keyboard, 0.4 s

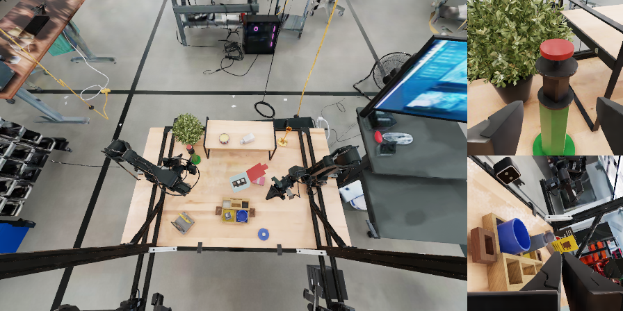R 172 908 179, -79 13 -60, -32 -92 24, 0. L -262 872 393, 27 34 90, 96 0 -29, 49. Camera 1037, 0 91 42, 100 0 0

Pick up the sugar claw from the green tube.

L> d4 f6 w12
